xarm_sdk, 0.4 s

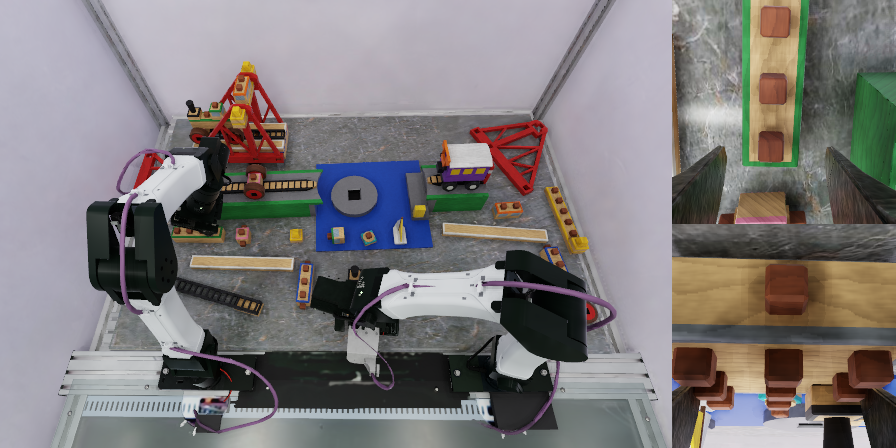R 164 -39 50, 29 -4 -96, 8 100 -2, 77. L 331 348 68, 1 50 -87, 100 2 2, 47. Camera -110 4 850, 49 3 -87, 1 -100 -3
right.set_servo_cartesian([164.2, -39.0, 50.2, -178.9, 16.8, 175.8])
right.set_gripper_position(762)
left.set_servo_cartesian([330.5, 347.5, 68.3, 178.4, -30.0, 92.2])
left.set_gripper_position(461)

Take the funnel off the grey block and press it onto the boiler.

right.set_servo_cartesian([173.4, -35.1, 56.5, -179.7, 19.9, 176.7])
right.set_gripper_position(626)
left.set_servo_cartesian([330.5, 347.4, 68.3, 178.5, -29.9, 92.2])
left.set_gripper_position(464)
